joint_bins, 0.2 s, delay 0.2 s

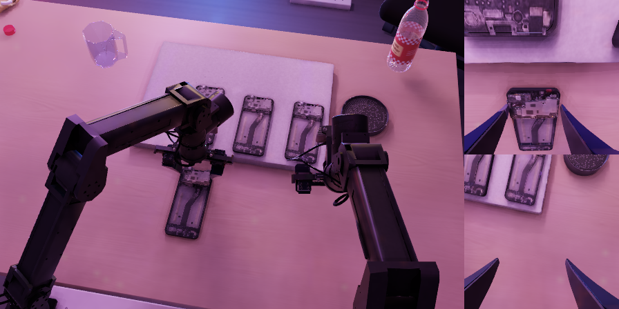R joints 11 80 65 -48 1 0, 328 -242 129, 39 8 -92, 18 -98 -1, 86. L joints -34 130 109 -68 -1 -34, 359 49 26, -1 0 -100, -2 -100 0, 65. Camera -227 -137 1066, 53 9 -84, 17 -99 0

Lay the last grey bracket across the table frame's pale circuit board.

128 128 128 128 128 128 254 128 128 126 130 128 128 160
